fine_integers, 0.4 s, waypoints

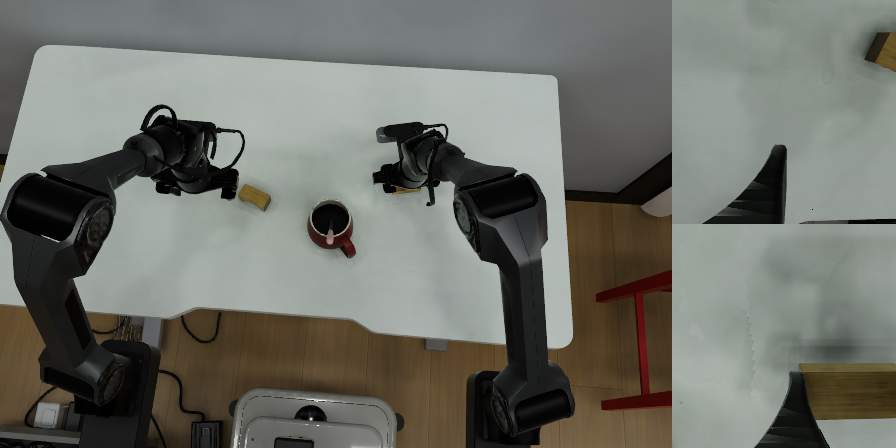R 416 -157 46, 14 2 -99, 20 -98 1, 57. L 336 218 140, 4 0 -100, -2 -100 0, 86. Camera -26 -32 1151, 30 1 -95, 7 -100 1
41638,-15674,4573,-31155,-3242,-2217,5680,33572,21805,14034,31393,-293,607,8581

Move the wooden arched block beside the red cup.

41098,-22318,2212,-31293,315,-2657,1596,35821,15691,9988,30601,-5363,2414,8629
